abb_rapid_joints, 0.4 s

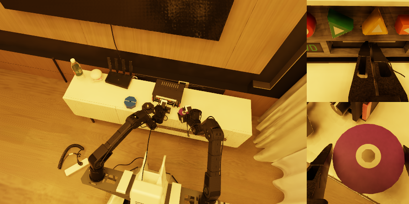R joints 23 114 -58 -47 1 -12, 484 -116 58, 72 40 -57, 49 -87 -1, 80. L joints -36 146 -93 -69 31 11, 559 32 22, 97 -6 -25, -7 -100 0, 0. Camera -202 -51 1320, 49 12 -86, 24 -97 1
T_ROB_R: MoveAbsJ [22.6,114.2,-58.3,-46.6,1.2,-12.4], vmax, fine, tool0;
T_ROB_R: g_MoveTo 79.5;
T_ROB_L: MoveAbsJ [-35.8,145.5,-92.9,-69.4,30.8,11.5], vmax, fine, tool0;
T_ROB_L: g_MoveTo 0.0;

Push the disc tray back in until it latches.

T_ROB_R: g_MoveTo 39.3;
T_ROB_L: MoveAbsJ [-35.7,145.4,-93.3,-69.1,30.9,11.4], vmax, fine, tool0;
